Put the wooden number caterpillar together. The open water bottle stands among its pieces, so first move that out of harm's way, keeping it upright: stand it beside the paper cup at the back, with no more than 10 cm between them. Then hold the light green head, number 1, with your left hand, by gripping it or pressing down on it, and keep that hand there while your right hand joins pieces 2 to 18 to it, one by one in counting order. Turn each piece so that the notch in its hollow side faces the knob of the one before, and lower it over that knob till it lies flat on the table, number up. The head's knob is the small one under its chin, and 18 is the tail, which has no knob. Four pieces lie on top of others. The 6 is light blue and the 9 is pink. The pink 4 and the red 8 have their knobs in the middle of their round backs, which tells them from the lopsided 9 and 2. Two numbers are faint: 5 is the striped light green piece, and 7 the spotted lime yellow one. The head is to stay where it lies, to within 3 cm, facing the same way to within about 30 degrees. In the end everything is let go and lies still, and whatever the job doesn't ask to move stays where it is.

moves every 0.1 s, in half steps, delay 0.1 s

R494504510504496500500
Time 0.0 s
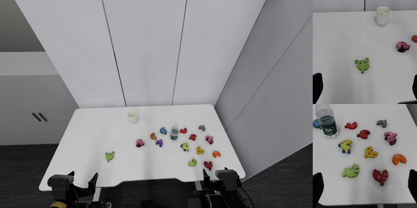C546 R571667304498553585600498504100 L424658299507548587600497493100

R488508521507490500500
R473516545513482501500
R463520562520476502500
R468514553518482501500
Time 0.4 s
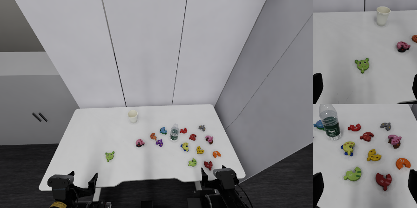C546 R569670308493549587600497509100 L424658299507548587600497493100

R466514557511484502500
R463518562503484502500
R462520564502484501500
R460522567500484500500
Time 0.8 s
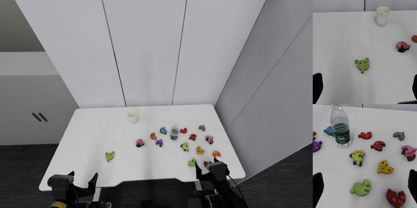C546 R564673316486545588599498517100 L424658299507548587600497493100

R458522570497484501500
R460520562497488501500
R459520564498488499500
R459524569500490500500
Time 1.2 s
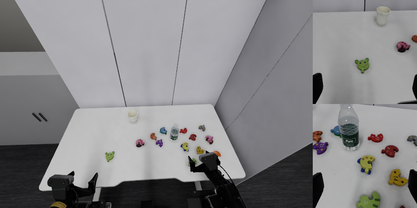C546 R558677327478548585597499525100 L424658299507548587600497493100

R462522564500492500500
R461522565503492502500
R458524566505492503500
R461518565507492504500
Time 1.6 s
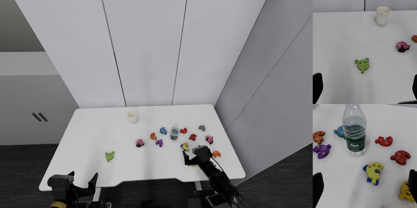C546 R551683338474550583595500530100 L424658299507548587600497493100

R464512560510494503500
R467506555511494504500
R469502549512494503500
R475500541510496503500
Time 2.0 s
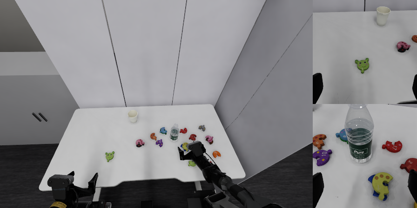C546 R547688346471549582594501533100 L424658299507548587600497493100

R478498536510496503500
R482498531508498502500
R483498525508498502500
R484496523506498501500
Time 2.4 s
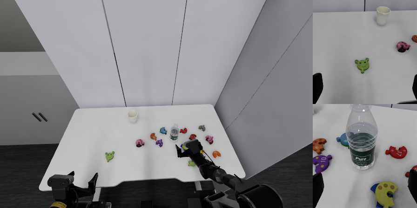C546 R544690351469546583594502534100 L424658299507548587600497493100

R487496522506498501500
R486496524507498500500
R488496521507498500500
R491494515506498501500
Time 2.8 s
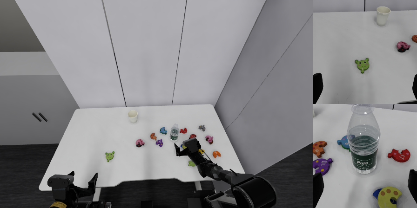C546 R542690353468545584594502534100 L424658299507548587600497493100

R493494512
R495494509
R495494509
R493494508
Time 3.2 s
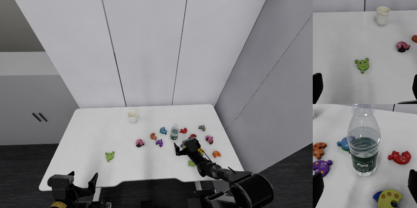C546 R542690354468544584594502535100 L424658299507548587600497493100

R493494508
R494494506
R498496503
hold
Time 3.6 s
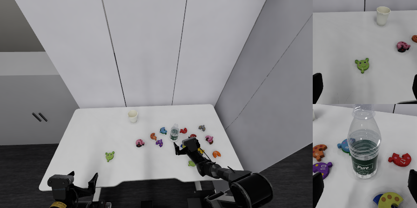C546 R542690355468543584594502535100 L424658299507548587600497493100

hold
hold
hold
R494506518503500499495
R487510534504500500495
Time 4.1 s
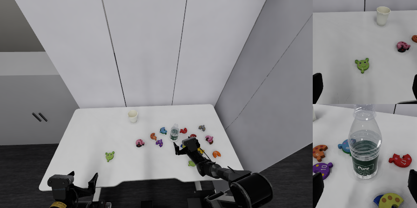C546 R541690355468543584594501535099 L424658299507548587600497493100

R478514557512500503492
R474514571518500506494
R476512563519500507500
R476508567516500505500
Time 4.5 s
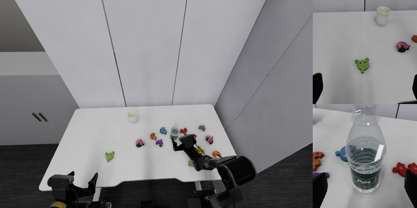C546 R538693364466538586593501536091 L424658299507548587600497493100

R475510569514500504500
R481508556509500501500
R484506542
R488504532
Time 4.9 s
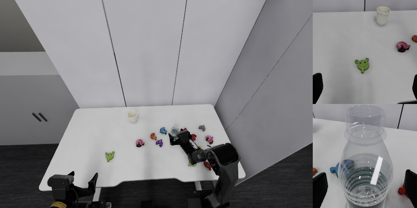C546 R534695375466531589593501536090 L424658299507548587600497493100

R493504519
R498504508
R500506500498500499495
R501506498498500499495
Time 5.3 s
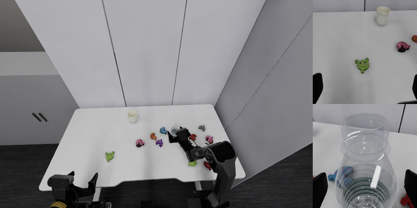C546 R533695378465529589593501536089 L424658299507548587600497493100

R501506498498500499490
R501502498498500499490
R501502498498500499490
R501502498498500499490
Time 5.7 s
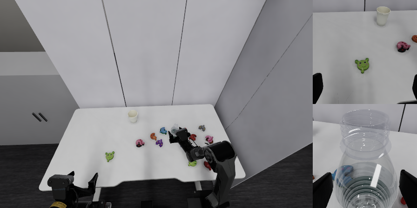C546 R533696378465530589593501536078 L424658299507548587600497493100

R501502498498500499490
R501502498498500499490
R501500498500500500490
R500498500500500500490
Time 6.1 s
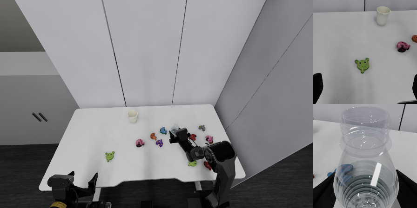C546 R533696378465531589593501536064 L424658299507548587600497493100

R500498500500500500490
R500498500500500500495
R500498500500500500495
R500492500500500500495
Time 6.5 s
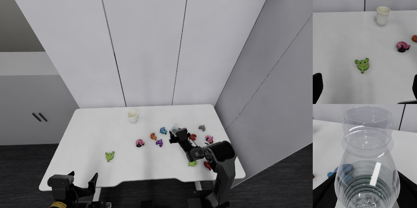C546 R533696378465531589593501536061 L424658299507548587600497493100

R500484500500500500505
R500468500
R500452500
R500438504
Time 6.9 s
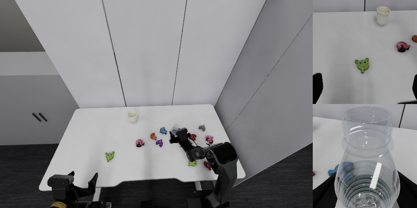C546 R533696377466535587593501536061 L424658299507548587600497493100

R498424508510500503500
R496434511511500504500
R493448512514500504500
R495460513511500504500
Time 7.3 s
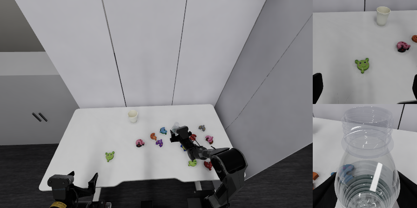C546 R534691376466536587593501536061 L424658299507548587600497493100

R496464511511500504500
R496464511511500504500
R495464513513500505500
R496468511513500505500
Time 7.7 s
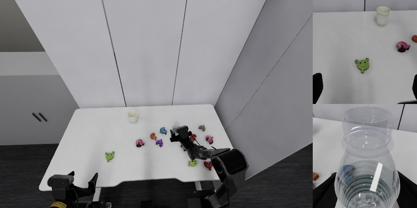C546 R533690376466536587593501536061 L424658299507548587600497493100

R498476508510500503500
R500484504506500501500
R499492502
hold
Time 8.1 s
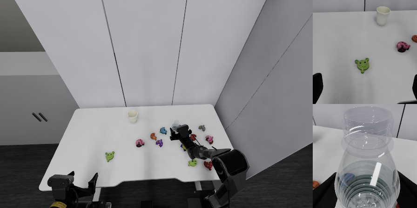C546 R533686378466532588593501536061 L424658299507548587600497493100

hold
hold
R491500507
R483500513500498500500
R462500529500494500500
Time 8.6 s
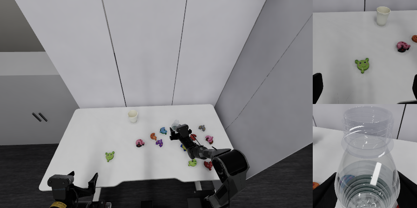C546 R532685378465531589593501536061 L424658299507548587600497493100

R446506540498492499500
R435512547495490497500
R431516550495490497500
R438518545493490496500
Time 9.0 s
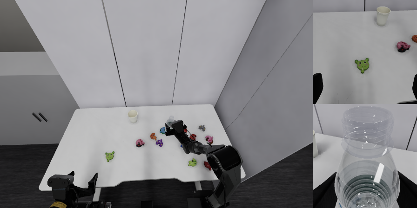C546 R523683385461528588591500541061 L424658299507548587600497493100

R438518545492492498500
R435516547492492498500
R437516544494492499500
R436514545495492497500
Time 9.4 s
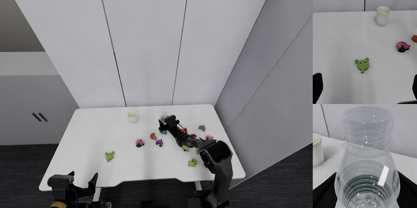C546 R513683394456528585589500545061 L424658299507548587600497493100

R435514547495492497500
R438514545495494497500
R437512544495494497500
R435512547495494497500
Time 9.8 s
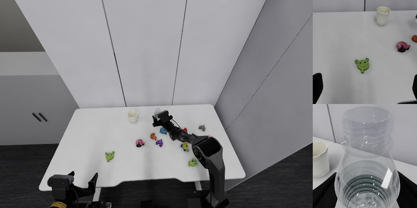C546 R502683402453528584587500549061 L424658299507548587600497493100

R438512545494494499500
R437512546494494499500
R435510547495494497500
R437510544495494497500
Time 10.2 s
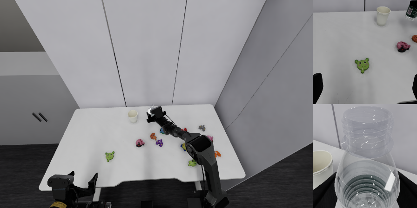C546 R491683411450528582585500552061 L424658299507548587600497493100

R444526534495494497500
R458540528494496499500
R465548523495498497500
R473546519495498497500
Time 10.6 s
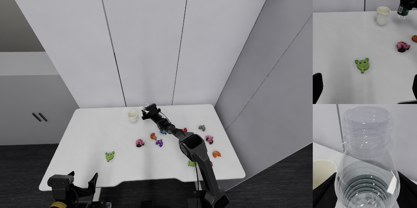C546 R482685417448528580584500555061 L424658299507548587600497493100

R483540509
R493532503
R497526501
R497520501
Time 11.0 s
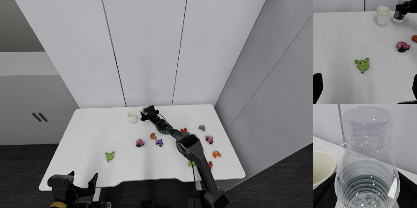C546 R480692419448531580584500555061 L424658299507548587600497493100

R497516501
R497514501
R497516501
R497514501
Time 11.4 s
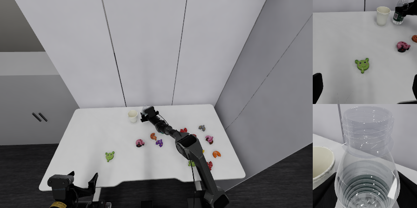C546 R480695419448531579584500555061 L424658299507548587600497493100

R498512499
R498506499
R498506499
R498506499
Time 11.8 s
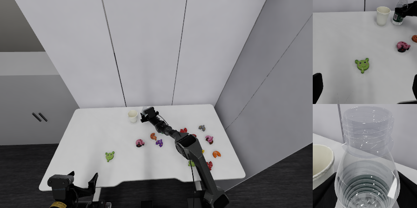C546 R480696419448530580583500555061 L424658299507548587600497493100

R498506499
R498506499
R498506499
R498504499
R498504499
R501504498
R501504498
R501504498
R501504498
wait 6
R500502500498500499519 L498504503496498500460
R500502500498500499519 L498506508492496498460
R505502491498500499512 L495514516482490494460
R510502483 L491518523475486492460
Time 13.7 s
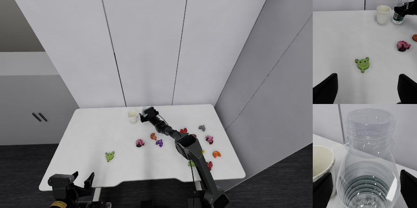C546 R480695419447530580583500555079 L424659299507550586600497494059

R524502463495500497500 L490524532468482488460
R535506446491500495500 L491524534464480483465
R541508436481500489500 L489524538463480480480
R543508432471500483500 L491522539461480479500
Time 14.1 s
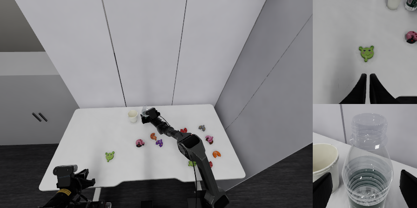C546 R482693415447530580583500555079 L422663303502564577600492504003

R547510430464500478500 L490524540462480477500
R549516427460502474500 L486522543464480478500
R552524424456502472500 L488526544465482477500
R552526421456500472500 L489528545465484477500
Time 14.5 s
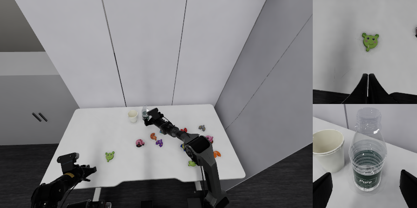C546 R489689403451546574584501555079 L420669310503581558596482521000

R550526420454500472500 L492532544464486474500
R553524420456500472500 L493534547464484474500
R563522437458514484495 L495536548465482472500
R574520454461528495495 L496540549465482470500
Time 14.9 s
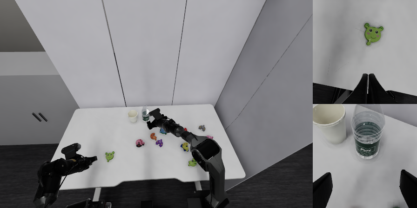C546 R495688393457563564583501555079 L418675316509590543592476531000

R580522468466538503490 L498544550465482470500
R586522477467542504490 L501546552466482468500
R589522479469544505492 L504550551467482469500
R588524478469544505500 L506556552466482468500
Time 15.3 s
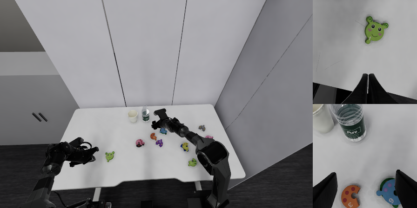C546 R506687388466573560592512538067 L418685325523595522583470548000

R586524477472546504500 L509558555467482469500
R583526478472546504500 L510562557467480469500
R563526480478532501500 L508542542478486478500
R565526481478534501500 L509540540482486480500
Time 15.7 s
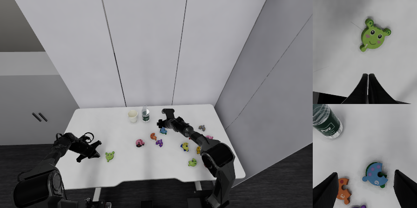C546 R517687386476578558597520513065 L419695333536593507572468561000

R571526479478538501500 L509544543482486480500
R580524476476546502500 L509542540484486481500
R585524474477548500500 L506534534486488485500
R585524474477550500500 L504516521492492490500
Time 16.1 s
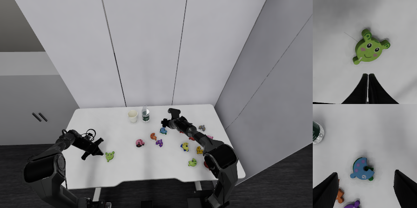C546 R525687385484581556597524492065 L420703339544590500565468569000

R585524474479550499500 L502504513496496495500
R585524474479550499500 L501498505
R585524471481552500500 L502498504
R585524471482552499500 L503498502
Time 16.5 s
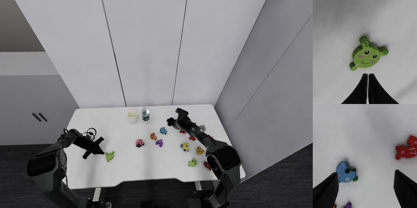C546 R535688383495584554592526469065 L420705341546589500563468571000

R585522471483552497500 L503498502
R583528470483552497500 L504498500
R581532469482552494500
R576546471481552493500
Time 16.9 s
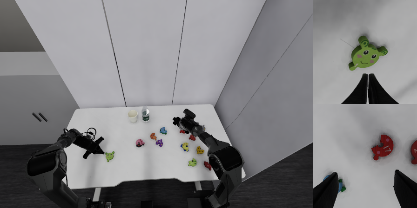C546 R547688381508586550577526442065 L420704341546589499562468571000

R573558471478552489500
R568572473477552488500
R562576474476552486500
R557572478480550483500
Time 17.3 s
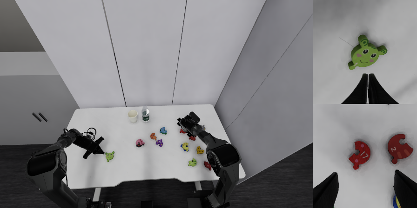C546 R555695379522589541560521423065 L420704341547588499562468571000

R553564478482546483500
R546552478484536484500
R540544480486530485500
R536538479487526487500
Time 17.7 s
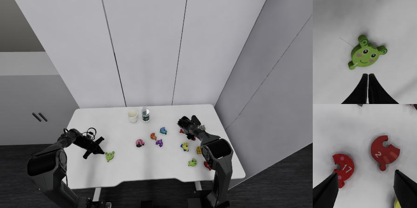C546 R560703378534589530542514410065 L420704341547588499562468571000

R533534480487522487500
R533532480488520488500
R530528481488518488500
R530526481488516488500
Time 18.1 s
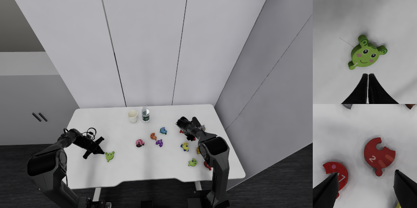C546 R562706378539589526534512407065 L420704341547588499562468571000

R530526481488516488500
R530526481488516488500
R528522480488514488500
R526516480489510491500
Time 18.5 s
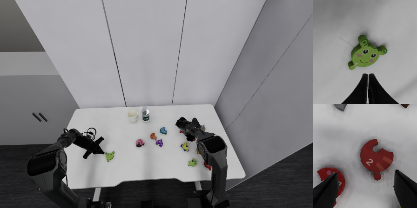C546 R564709378542588523529511405065 L420704341547588499562468571000

R523512481489506491500
R522512483489506491500
R522512483489506491500
R522512483489506491500
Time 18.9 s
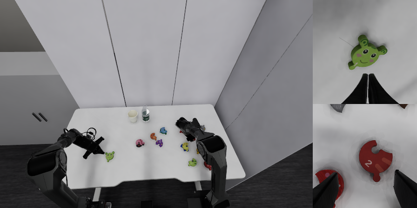C546 R564709378543588522528510405065 L420704341547588499562468571000

R519510484491504495500
R513506489495504497500
R506504494
R503504495
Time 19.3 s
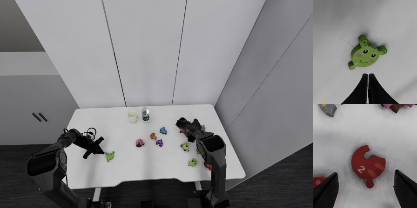C546 R567710376546587518526506404065 L420704341547588499562468571000

R499502497
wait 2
R511504502500502500500 L505508503497502498500
R520508505500506500500 L510514506495504497500
R531524507496512500500 L523532512489510496500
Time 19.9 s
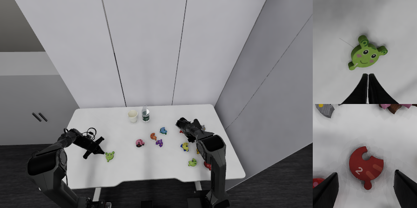C546 R568711376546587517525505403065 L420705342547588498562468572000

R533534511494514499500 L533544515487514495500
R524526510496510500500 L529536510489512496500
R512520507497506501500 L519532507489506496500
R501514505 L511532504489504496500
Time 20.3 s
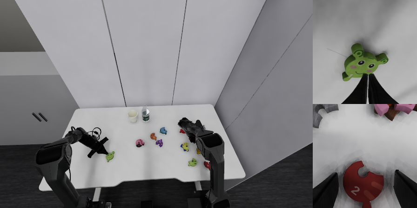C546 R573715376548587511520501402065 L424711343549587491565471570000

R497512505 L508528502490502497500
R497508505500500500500 L505524499492502498500
R496504507 L503514499494502499500
R496502507 L503510499
